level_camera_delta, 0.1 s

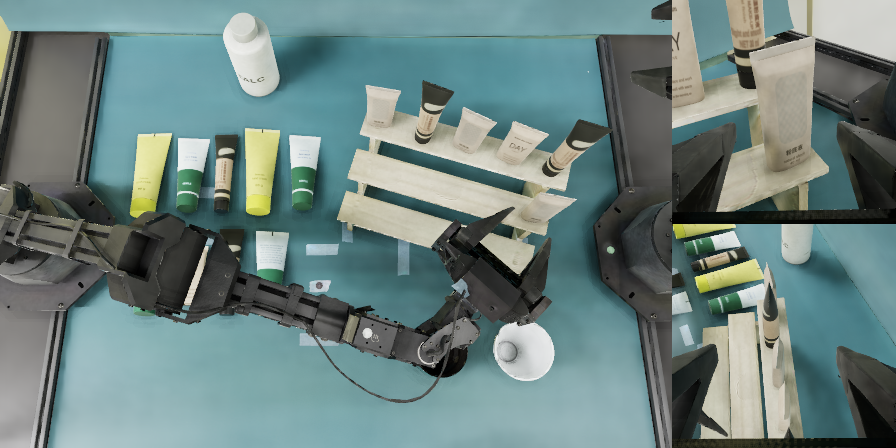R 257 374 258, -79 50 35, 41 0 91, 62. L 228 641 171, 69 4 72, 72 2 -69, 54. Camera 778, -3 96 27, 100 3 0

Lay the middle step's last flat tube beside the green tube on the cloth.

R500500500500500500500 L500491500500500499501
